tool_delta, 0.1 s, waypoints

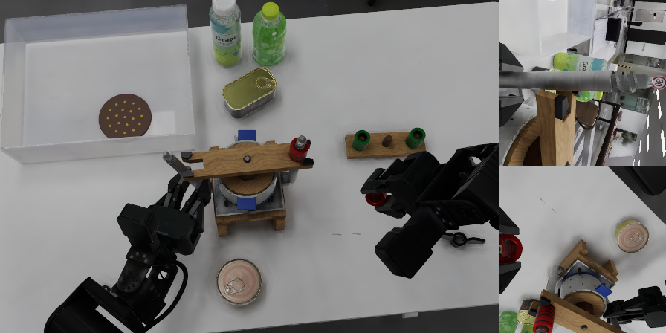R 184 809 244, -39 90 20, -65 -42 63, 28. L -89 923 304, 35 20 92, 93 -21 -31, 24. Camera 1034, 0 94 33, 100 0 0

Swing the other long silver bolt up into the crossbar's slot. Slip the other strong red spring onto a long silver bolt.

R594634521487533573486 L501507504498503516499
